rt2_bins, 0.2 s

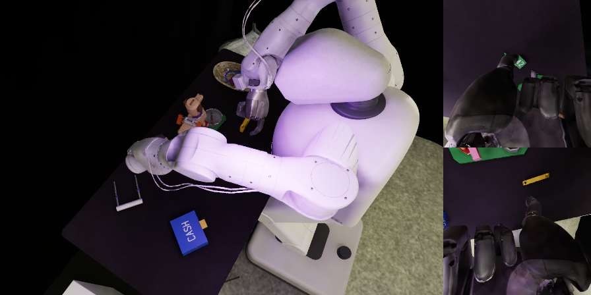R 309 -43 203, 40 5 -92, 54 -82 19, 85, tips -62 -46 201, -61 -149 200, -25 -77 96, -5 -81 91, 14 -87 80. L 557 211 52, 38 6 -92, 16 -99 0, 49, tips -47 67 199, -46 125 198, -22 72 103, -2 75 100, 16 82 87. Camera 62 534 1045, 27 -43 -86, -85 -53 0

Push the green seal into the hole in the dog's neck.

0 128 128 128 128 128 128 18 128 128 128 128 128 128 128 128 128 128 128 128 128 128 128 127 128 114 127 129 130 126 128 128 128 128 128 128 128 128 128 128 128 128 128 128 128
